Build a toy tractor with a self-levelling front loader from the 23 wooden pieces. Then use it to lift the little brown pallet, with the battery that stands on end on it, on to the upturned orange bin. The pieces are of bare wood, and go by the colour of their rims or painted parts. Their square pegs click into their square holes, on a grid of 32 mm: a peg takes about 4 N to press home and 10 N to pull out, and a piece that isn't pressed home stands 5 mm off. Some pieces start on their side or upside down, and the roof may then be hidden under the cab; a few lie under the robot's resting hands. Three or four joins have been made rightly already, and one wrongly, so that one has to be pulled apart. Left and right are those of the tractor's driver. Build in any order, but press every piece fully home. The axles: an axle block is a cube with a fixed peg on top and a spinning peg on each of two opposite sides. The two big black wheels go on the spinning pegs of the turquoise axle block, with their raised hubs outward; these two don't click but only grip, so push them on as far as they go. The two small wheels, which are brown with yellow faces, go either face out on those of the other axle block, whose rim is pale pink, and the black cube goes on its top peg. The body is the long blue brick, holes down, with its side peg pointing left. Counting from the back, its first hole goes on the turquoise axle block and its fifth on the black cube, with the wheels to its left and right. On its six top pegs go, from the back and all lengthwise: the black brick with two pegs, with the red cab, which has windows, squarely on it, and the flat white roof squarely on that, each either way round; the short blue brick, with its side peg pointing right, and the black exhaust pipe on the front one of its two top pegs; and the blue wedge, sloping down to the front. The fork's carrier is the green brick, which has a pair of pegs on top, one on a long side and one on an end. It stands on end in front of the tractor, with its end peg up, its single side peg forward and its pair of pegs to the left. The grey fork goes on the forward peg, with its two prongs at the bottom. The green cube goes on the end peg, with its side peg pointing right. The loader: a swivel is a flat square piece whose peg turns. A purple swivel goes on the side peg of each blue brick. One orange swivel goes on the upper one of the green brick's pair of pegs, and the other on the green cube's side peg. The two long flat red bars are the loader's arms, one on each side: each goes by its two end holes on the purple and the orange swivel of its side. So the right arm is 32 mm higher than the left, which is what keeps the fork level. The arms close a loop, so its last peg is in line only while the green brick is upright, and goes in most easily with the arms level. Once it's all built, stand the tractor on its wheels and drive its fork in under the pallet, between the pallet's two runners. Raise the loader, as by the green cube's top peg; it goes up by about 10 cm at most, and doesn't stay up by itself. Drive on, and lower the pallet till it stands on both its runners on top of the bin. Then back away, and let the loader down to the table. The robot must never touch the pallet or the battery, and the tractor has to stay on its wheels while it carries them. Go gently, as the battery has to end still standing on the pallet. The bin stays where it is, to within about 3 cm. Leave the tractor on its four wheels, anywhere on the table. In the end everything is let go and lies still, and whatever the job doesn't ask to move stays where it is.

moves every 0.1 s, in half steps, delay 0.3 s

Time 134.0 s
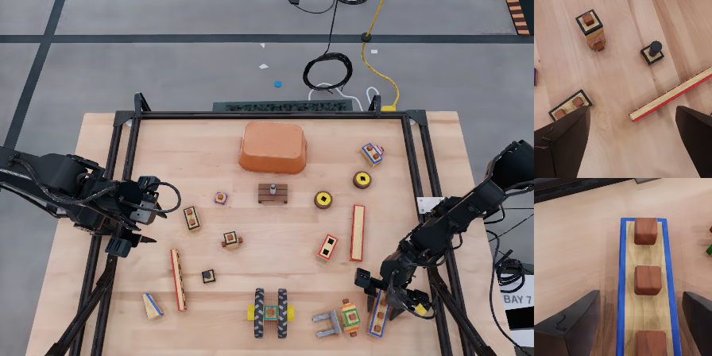C566 R568753264480573435406503533053 L435707314548586484476496403056

R500500500500500500460
R500500500500500500470
R500500500500500500470
R501500502500500500470
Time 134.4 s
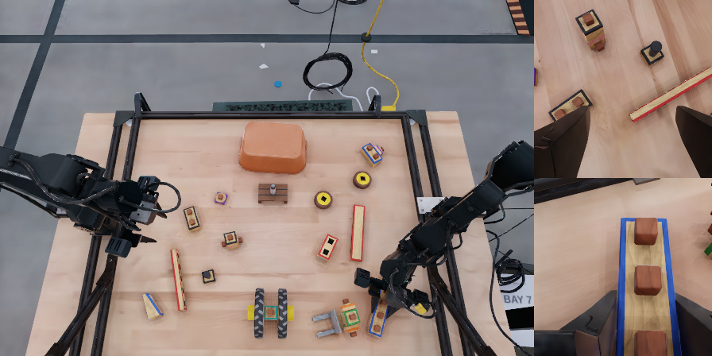C566 R568753264479572434406503534031 L435707314548586484476496403056

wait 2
L520494495506508499500
L540488489511516499500
R500478500 L567482480521538497500
R500454500 L584478478532552496500
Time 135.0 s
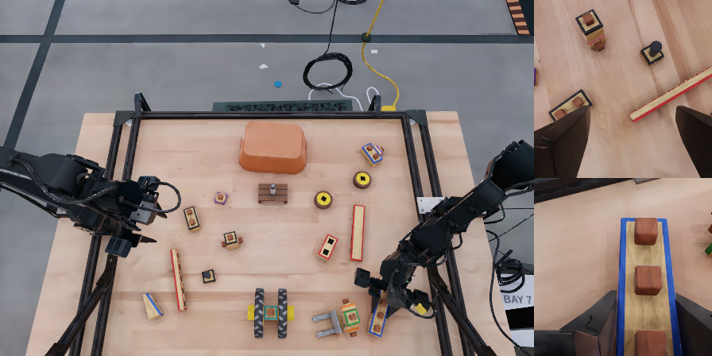C566 R568753264479573434406503533031 L436706314548586484476496403056

R497416502501500497490 L590476477539564496500
R491388508500502496490 L587480476542568497500
R476374518501504493490 L583482476540570498500
R457374526500506491490 L579482478540572498500
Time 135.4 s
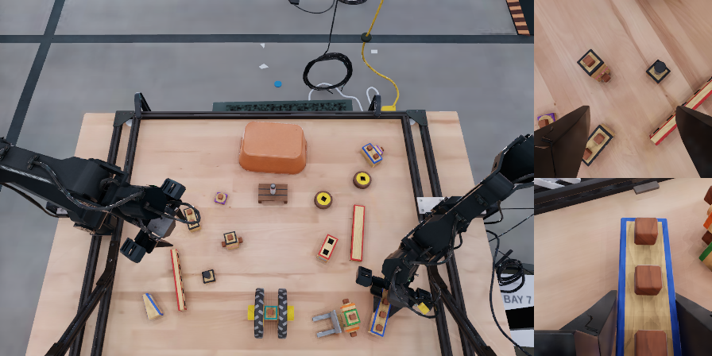C566 R568747264480573435406504534031 L450703310545588486450512414056

R431386537497506490490 L578486479541570500500
R415402548496508489490 L578486479541572500500
R398428555493510488490 L580488480539572501500
R388444559491510489490 L582490479538574502500
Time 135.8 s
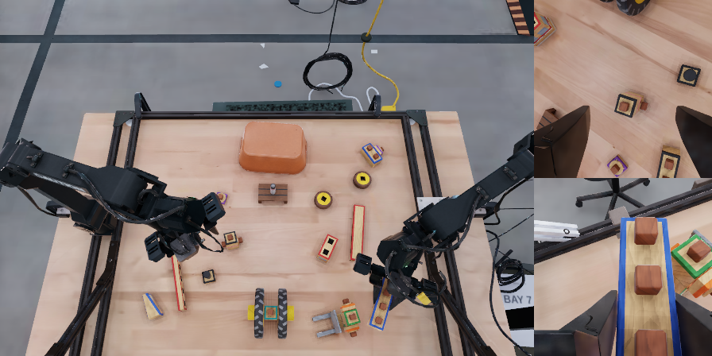C566 R561723268481574435408509537031 L467699304540591489417531454056

R380468561488510491490 L589494479536572503500
R377480563486512492490 L596500478536570503500
R379504562485512494490 L583522480529554502500
R380518561485512494490 L568538487522542502500
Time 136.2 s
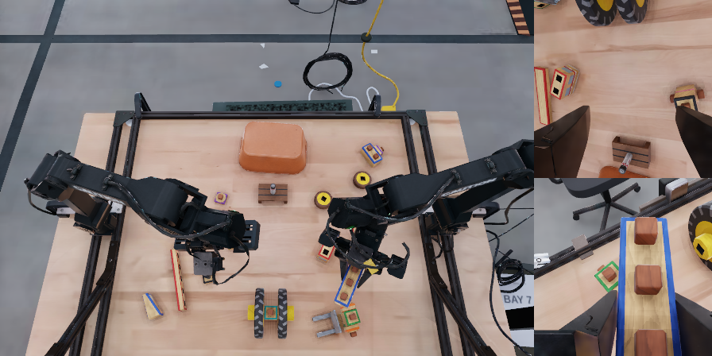C566 R539710279483572433412519543031 L484697297534594493407535509056

R403536548489510497490 L543544494510520501500
R425544538490506499490 L524538498503506501500
R451544523493504499490 L509522500
R468538513 L504510500
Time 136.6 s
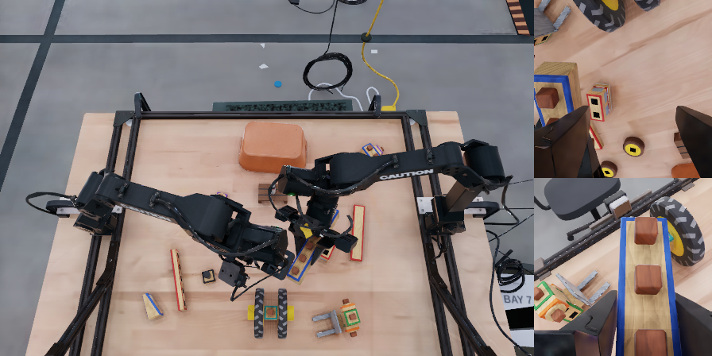C566 R516711291481566428417528548031 L499702293531595498416528547056

R487520505 L500500500
R497506502
hold
hold
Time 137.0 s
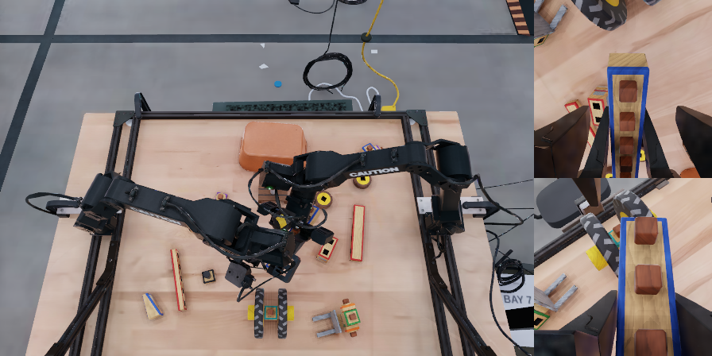C566 R506719295479563426418530549031 L501706293531595498416528547056

hold
L509520500
L516542500501500502500
L522556502
L524560502
L519550501
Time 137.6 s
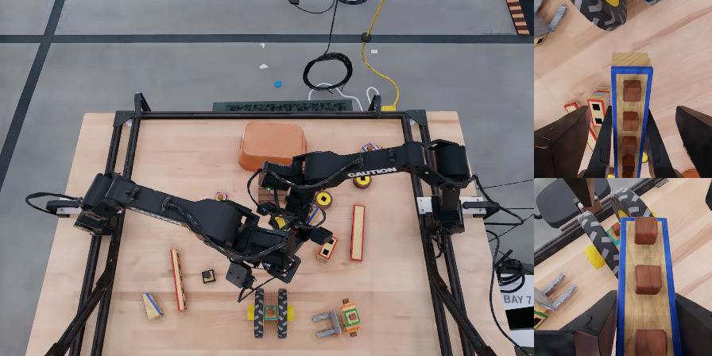C566 R506720295479563425418531549031 L502708293531595498416528547056

L514538501
L506520499
L502506499
hold
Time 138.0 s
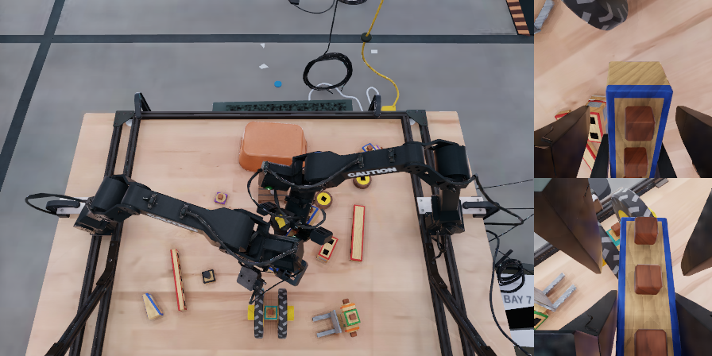C566 R506720295479563425418531549031 L506719293530595499416527547056

hold
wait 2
L500500500500500500460
L501500502500500500460
L500500500500500500460
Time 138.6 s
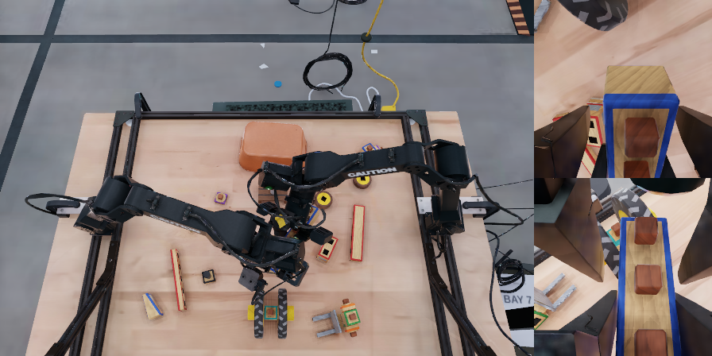C566 R506720295479563425418531549031 L506721293530595499416527547056

L500500500500500500470
L500500500500500500470
L500500500500500500470
hold
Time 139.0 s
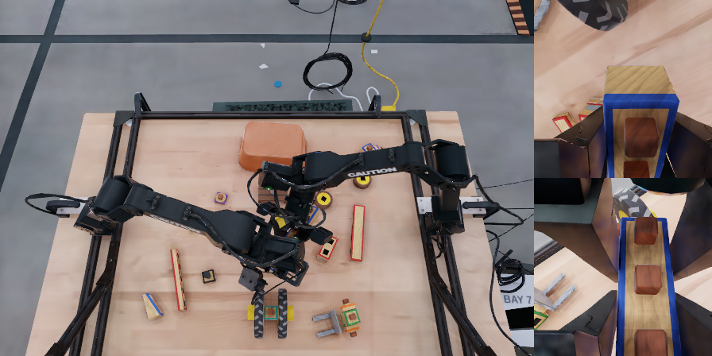C566 R506720295479563425418531549031 L506721293530595499416527547032

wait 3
R498500501500502500540
R499500498500500500540
R500502500500500500539
R500502500500500500519
R500502500500500500505
hold
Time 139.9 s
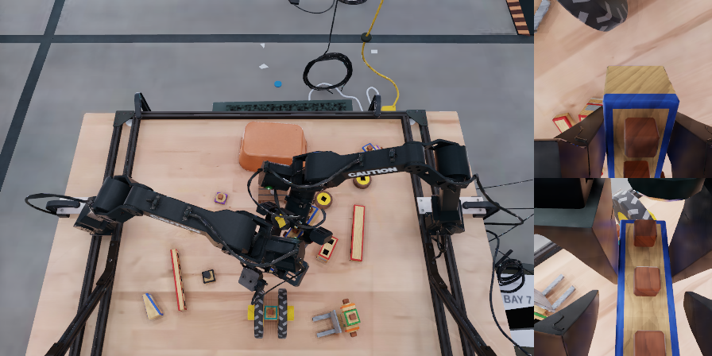C566 R506719295479563425418530549062 L506721293530595499416527547032

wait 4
R506486515
R512476530
R521452557502506495500
R531438572503512489500
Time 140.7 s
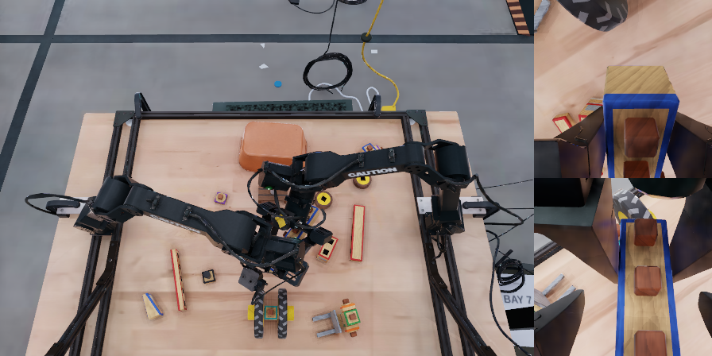C566 R506720296479563425418530549074 L506721293530595499416527547032

R557446580510530476500
R583466582512546464500
R592490581514558455500
R593502579513562454500
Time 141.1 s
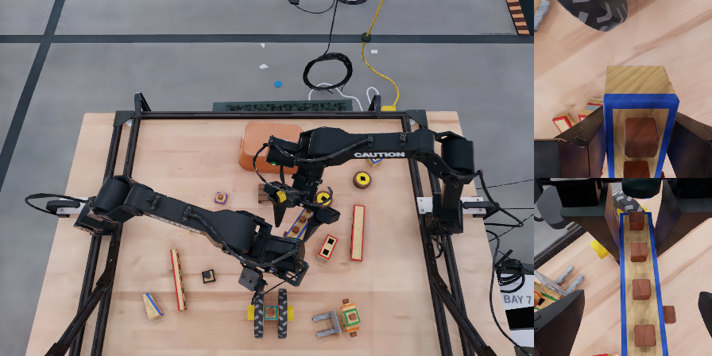C566 R511710307478565428423534554074 L506721293530595499416527547032

R587508573512564456500
R583508573512566456500
R578510573513568458500
R577510571512568461500
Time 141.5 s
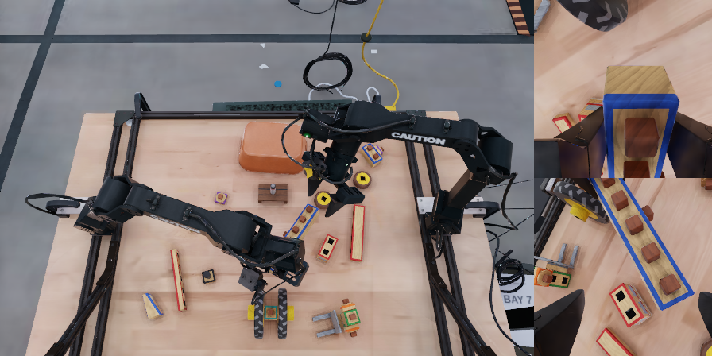C566 R527708323474579444462545581074 L506721293530595499416527547032

R577516571513570463500 L480496514498490505490
R577520571514570464500 L459494525499480510490
R578534573515572466500 L432492546501456518490
R578544573514572467500 L412490556503436526490
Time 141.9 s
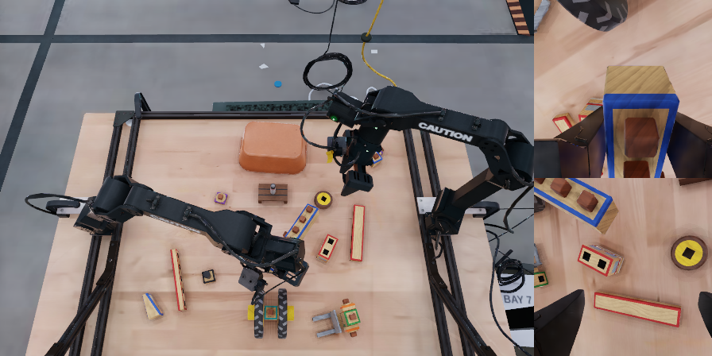C566 R541711339477590464516540590074 L505721293529596499416526547032

R566570564515570471500 L403494564509424527490
R554590555516564472500 L399500564511420528490
R532594532511548480500 L413518554514432520490
R517586518508536486500 L424536548514444517490
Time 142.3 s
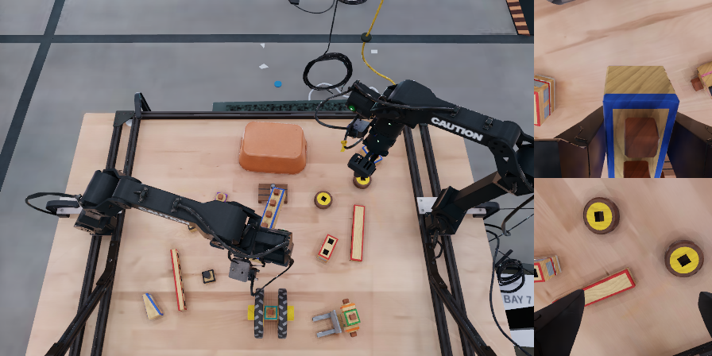C566 R555719355487598483564522574074 L492719303515599508402513517032

R505564504506518494500 L457544529509468511490
R500546500503508498500 L484544512505484504490
R498522501 L498524501
R501508502 L500510500
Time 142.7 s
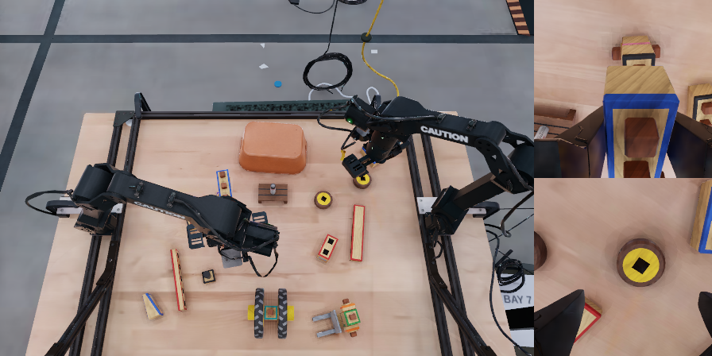C566 R561737362495600494586507551074 L476723315495598521403500474032

hold
hold
hold
hold
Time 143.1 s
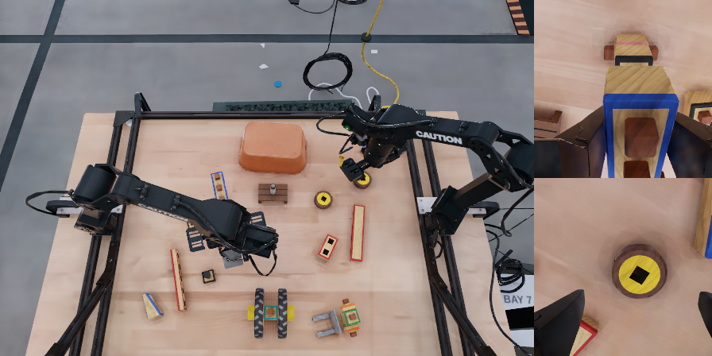C566 R561741362496600495587506549074 L475728316494597521404500470032

L501514490
L502530478499500503490
L501534477
L503530480
L501514490
L500506496
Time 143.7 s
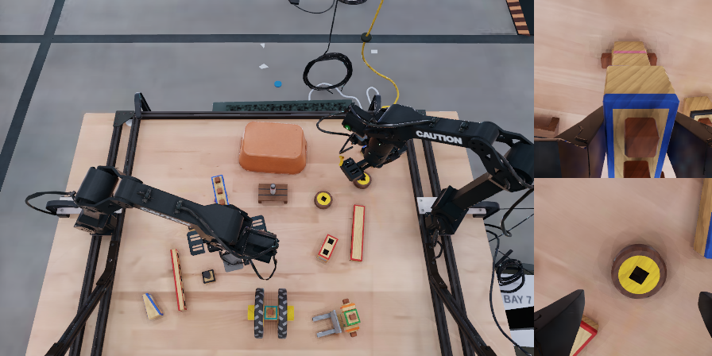C566 R561741362496600495587506549074 L475731314493597522404499471032

hold
hold
hold
L501502502501498502490
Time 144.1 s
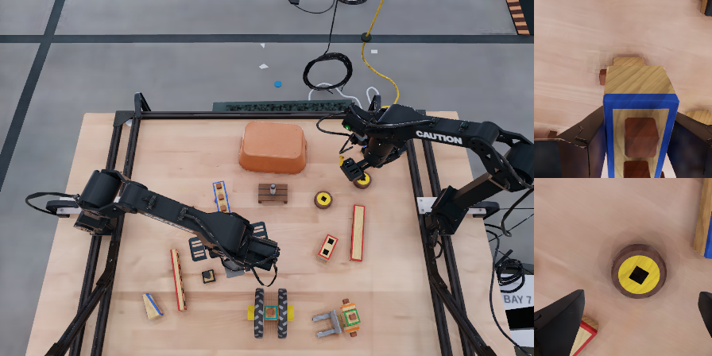C566 R561741362496600495587506549074 L475734312493597522404499471032

L500504500
hold
L500504500
L499506503
L501508502
L500510500
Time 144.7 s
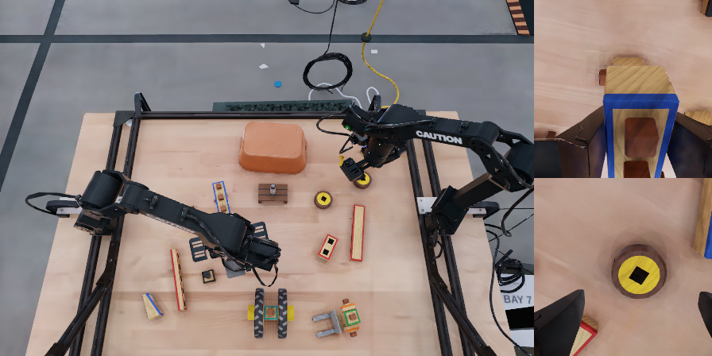C566 R561741362496600495587506549074 L475734312492597522405499470032

L500510500
L501510502
L501510502
L500508500
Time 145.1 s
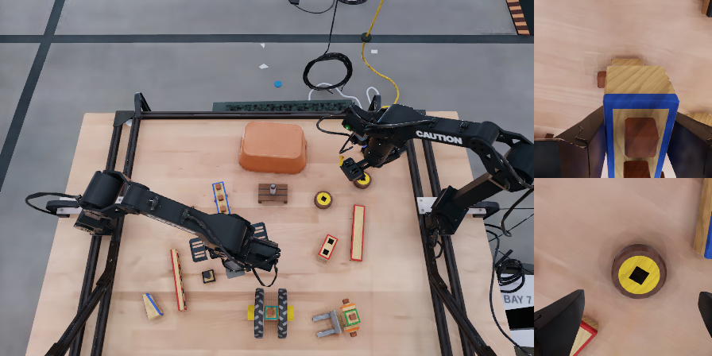C566 R561741362496600495587506549074 L475735312491597522405498470032

L498508501
L498508501
L498510501
L498508501
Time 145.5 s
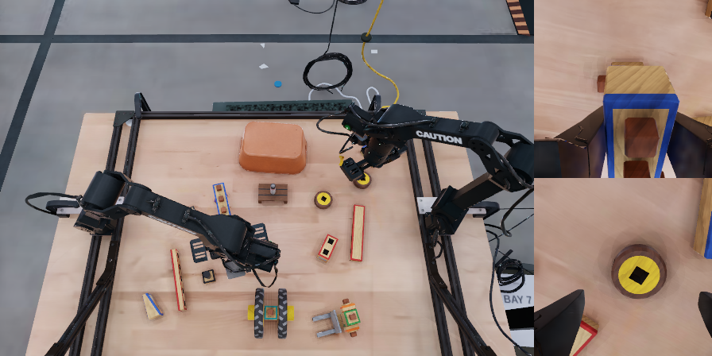C566 R561741362496600495587506549074 L475737312492597522405499470032

L498508501
L497508499
L498508501
L498508501
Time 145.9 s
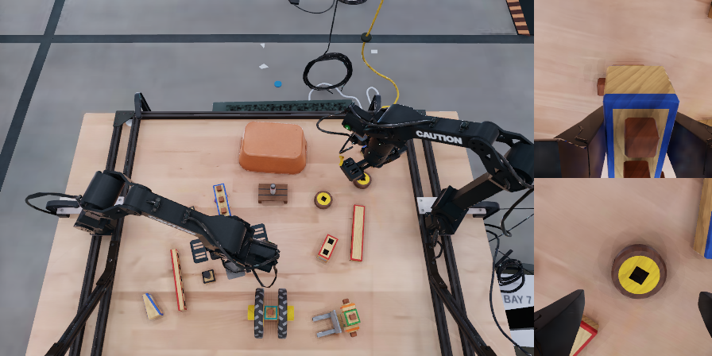C566 R561741362496600495587506549074 L475738312492597522405499470032

L498506501
L498506501
L498506501
L498506501
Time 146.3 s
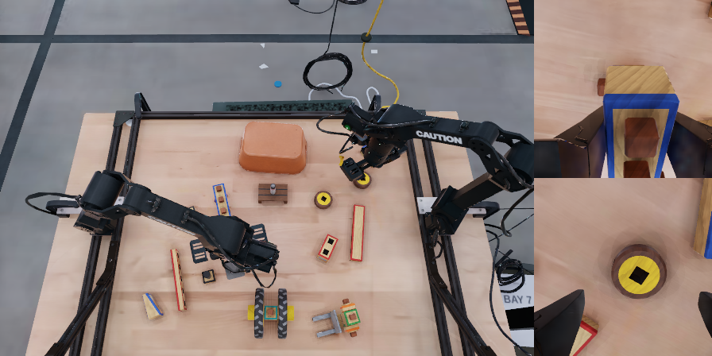C566 R561741362496600495587506549074 L475738312493597522405499470032

L498506501
L498506501
L498506501
R502490499499512498500 L499478503
R502482499499522498500 L501452502502498499490
R502482499500534500500 L529422498495514487490
R503486498500542500500 L547404498487528477490
R502506499500528500500 L586406493484546463490
R498524501500512500500 L610414491486556451490
R500520500 L607432490492548454490
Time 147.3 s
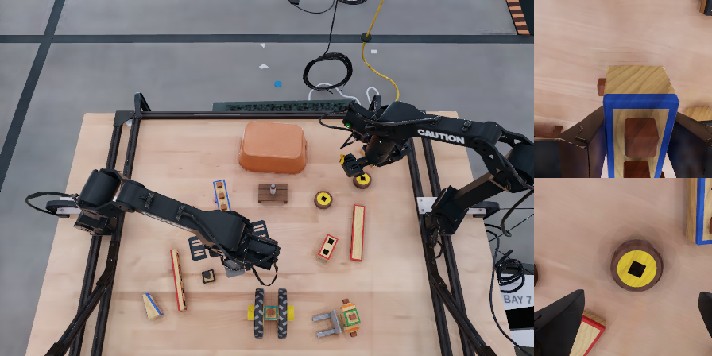C566 R562738363496600496594505534074 L478728311497598520403503474032

R500506500 L592446492498540464490
L566464495501524477490
L546476497501514486490
L525488500501506493490
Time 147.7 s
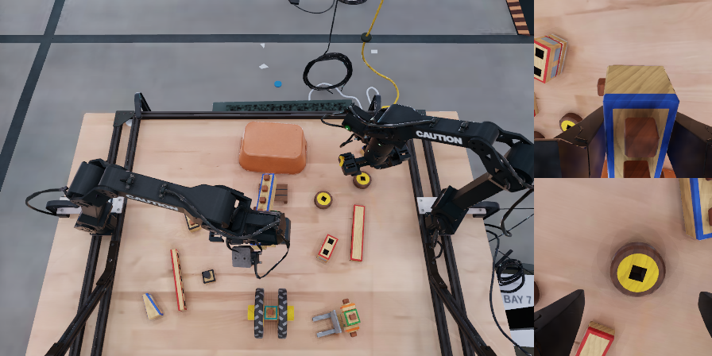C566 R562741363496600496597505525074 L497712308530595506405530506032

L509496500
hold
hold
hold
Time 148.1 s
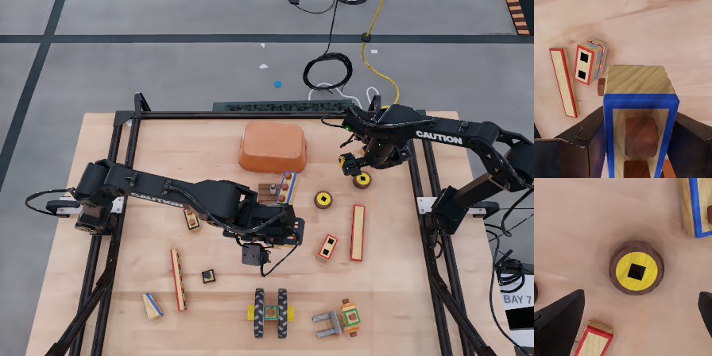C566 R562741363497600496597504525074 L505708307539592503409538515032

hold
R498522501
R497544502501502502500
R498562501
R500568500
R499556498
R501542497
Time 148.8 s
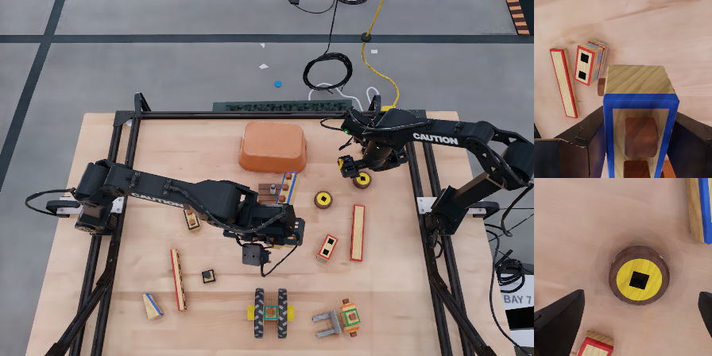C566 R562746363496600497597505525074 L505708307539592503409538515032

R498520501
R500506500
hold
hold
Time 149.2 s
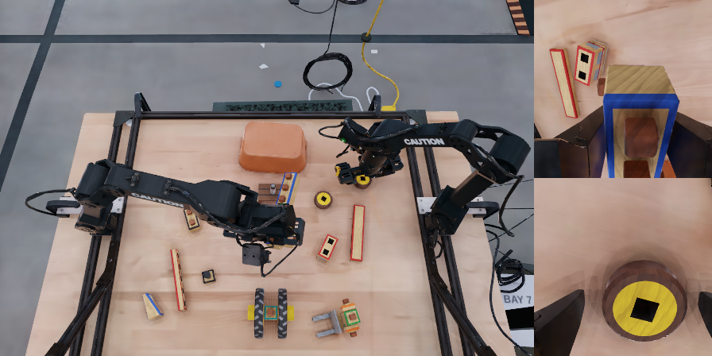C566 R562756363495600497597505524074 L505708307539592503409538515032

R499500498500500500460
R502500499499500498460
R502500499500500500460
R499500498500500500460
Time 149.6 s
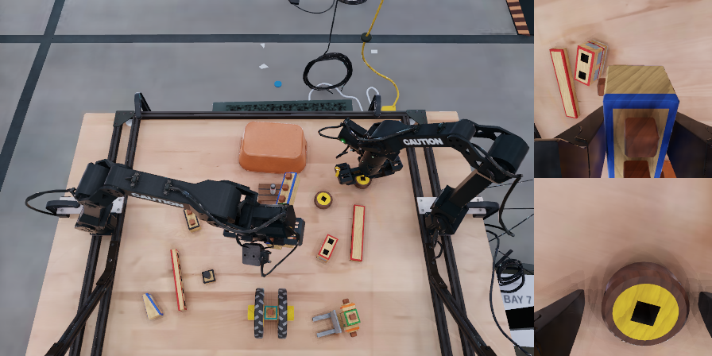C566 R562756363496600497597505524068 L505708307539592503409538515032

R502502499499500498460
R500500500500500500460
hold
hold
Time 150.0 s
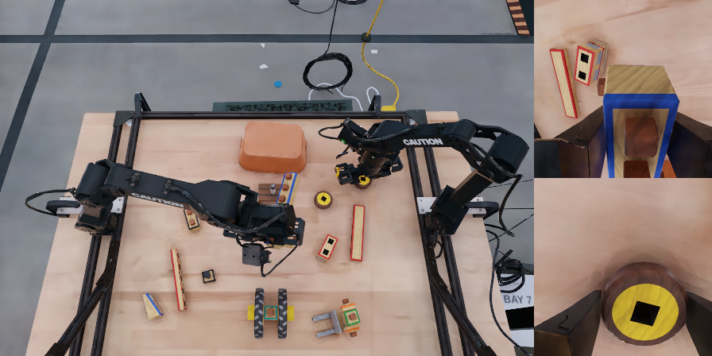C566 R562757363496600496597505524051 L505708307539592503409538515032

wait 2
R500480500
R502460499
R488434479513500507490
R475422456523498512490
R456424426535500526490
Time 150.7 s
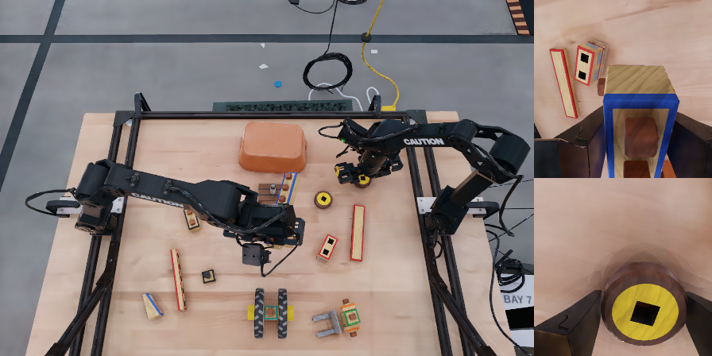C566 R562754363496600497597505524051 L505708307539592503409538515032

R447428410541502536490
R441436400537504553490
R439440401532506565490
R439446404516506573490
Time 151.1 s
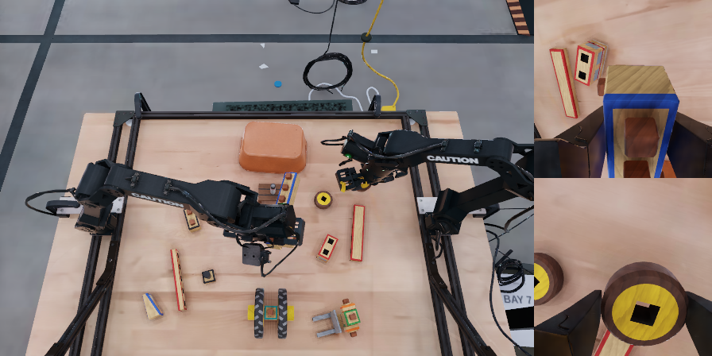C566 R555739353484598514596512527051 L505708307539592503409538515032

R437446405506504579490
R436452407489504578490
R437454405479502576490
R433458409469500568490
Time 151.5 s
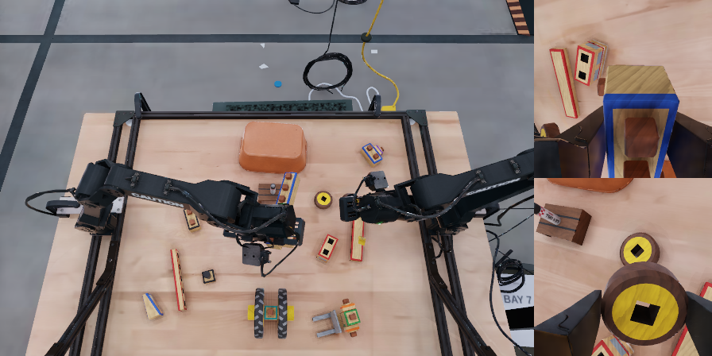C566 R543726334445577533583548528051 L505708307539592503409538515032

R426462411466498561490
R426478438469498543490
R428494462477496529490
R443504489487498514490
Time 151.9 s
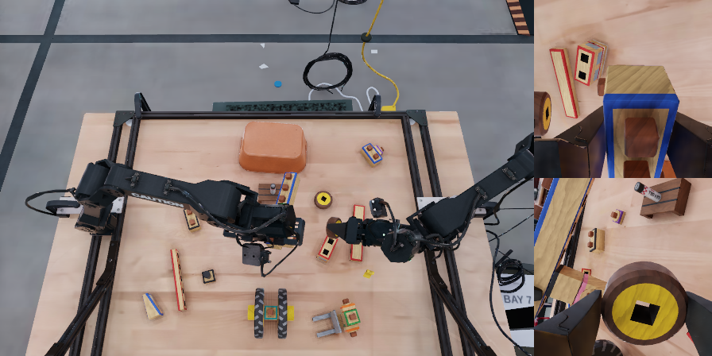C566 R530715315414545524549585517051 L505708307539592503409538515032

R459512500
R480508505
R494502501
hold
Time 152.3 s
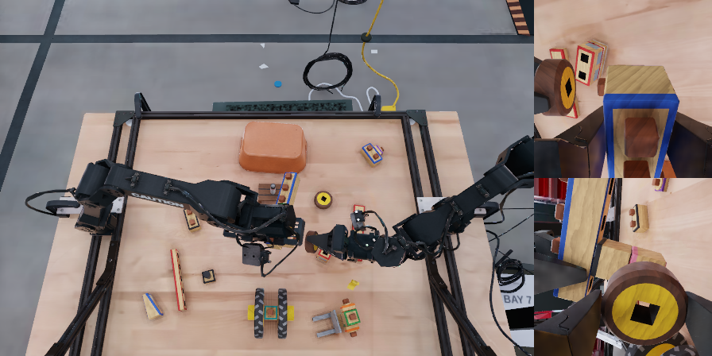C566 R517714309407532517533594504051 L505708307539592503409538515032

hold
hold
hold
hold
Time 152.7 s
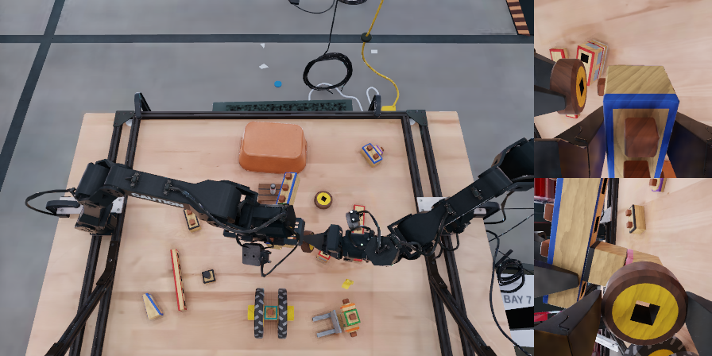C566 R516715309407532517534594505051 L505708307539592503409538515032

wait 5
R494504501501500497490
R489508501502500495490
R488506502
R490504503
R492502502
R493502499
R493504499
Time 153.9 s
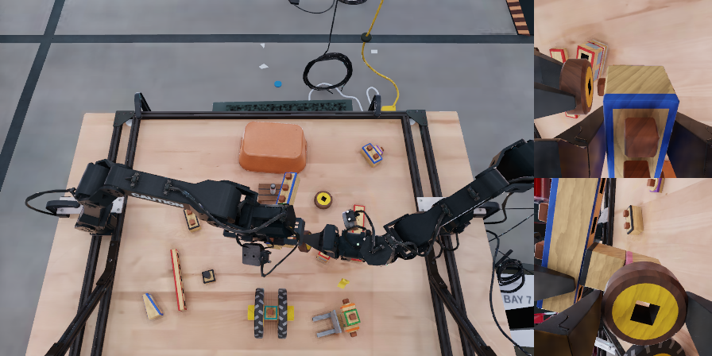C566 R514716309408534518536593505051 L505708307539592503409538515032

R494504501
R494502501
R496502500
R496502500
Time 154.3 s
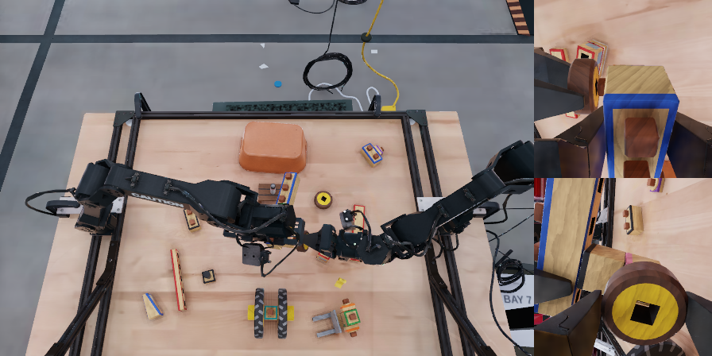C566 R512717310408534518536593505051 L505708307539592503409538515032

hold
hold
hold
hold
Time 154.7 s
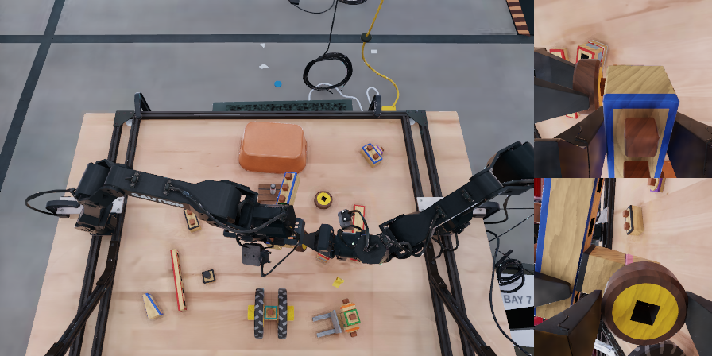C566 R512717310408534518536593505051 L505708307539592503409538515032

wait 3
R498502501
R496504500 L501498502
R495502503 L502498499
R495502503 L503496498
R493504504 L502496499
R492502502
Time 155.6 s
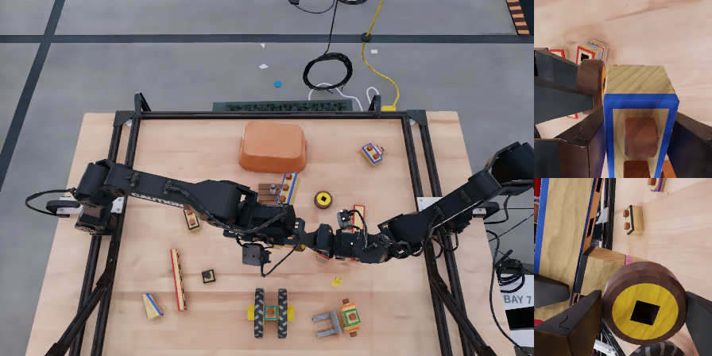C566 R511717310408534518536593505051 L505708307538592503409538515032

R495502503502502499490 L504496500500500496490
R496500500 L506494499
R497500502 L506492499
R498502504 L507492501498500497490
